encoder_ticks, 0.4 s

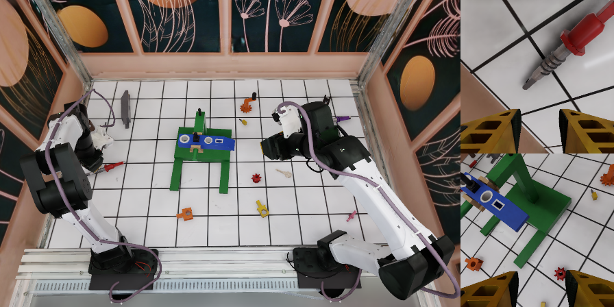R joints 27 65 66 -45 -16 3, 266 -123 268, 50 56 -67, 56 -79 -24, 37. L joints 19 102 72 -57 -14 51, 298 454 79, -3 24 -97, -53 -83 -19, 29. Camera -167 -5 967, 49 -1 -87, -1 -100 1
2356,2782,2795,1537,1864,2084,37,2270,3214,2871,1402,1888,2633,29

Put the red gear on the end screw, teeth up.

2356,2782,2795,1537,1864,2084,38,2280,3235,2884,1390,1926,2906,30
